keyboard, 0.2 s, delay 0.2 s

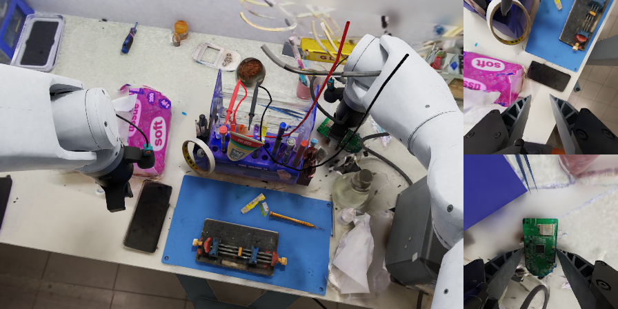R 264 771 377, 3 100 -4, 64 1 77, 55. L -203 650 206, 0 100 0, 20 0 -98, 32. Camera 790, 0 92 39, 100 0 0

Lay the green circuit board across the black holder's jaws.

R> r6 w6 i1 j1 x11
